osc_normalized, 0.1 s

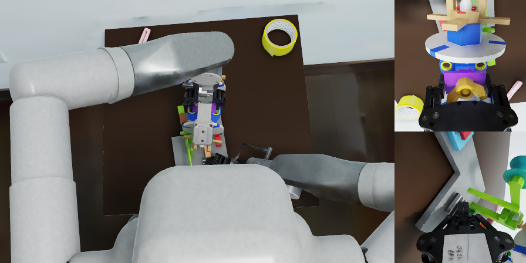R 294 -18 42, 30 70 -65, 26 59 76, 0. L 405 -6 184, 0 0 -100, 7 100 0, 56. Camera 10 23 1291, 28 -1 -96, -3 -100 0

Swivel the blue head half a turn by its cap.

[0.000, 0.000, 0.000, 0.000, 0.000, 0.000, 1.00, 0.000, 0.000, 0.000, -0.007, -0.008, 0.112, -0.21]
